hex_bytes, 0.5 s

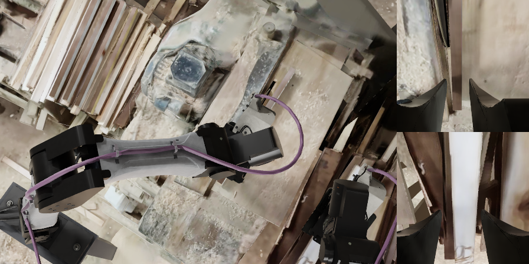R 261 1004 103, 22 90 38, 84 2 -55, 50. L 73 1013 242, 24 90 35, 84 -1 -54, 28. Camera 1392, 0 96 29, 100 0 0

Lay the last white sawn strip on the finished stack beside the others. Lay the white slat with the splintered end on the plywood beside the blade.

7A68188767CD78B7EB6DE7C27F785881C7C780DACF
